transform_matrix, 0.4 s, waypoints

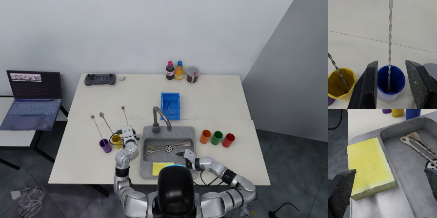R 228 -22 94, 17 91 -37, 95 -25 -17, 82. L 378 227 150, 86 25 -45, 28 -96 0, 32. Camera -86 32 1086, 54 1 -84, 0 -100 -1
right matrix: 0.249 0.954 0.168 0.228 0.329 -0.246 0.912 -0.022 0.911 -0.172 -0.375 0.094; gripper: 0.082
left matrix: 0.436 0.276 0.857 0.378 0.122 -0.961 0.247 0.227 0.892 -0.003 -0.453 0.150; gripper: 0.032

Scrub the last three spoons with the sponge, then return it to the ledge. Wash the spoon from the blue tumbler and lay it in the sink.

right matrix: 0.003 1.000 0.008 0.199 0.411 -0.009 0.912 -0.033 0.912 0.001 -0.411 0.098; gripper: 0.083
left matrix: 0.437 0.278 0.855 0.380 0.125 -0.960 0.249 0.226 0.891 -0.002 -0.455 0.151
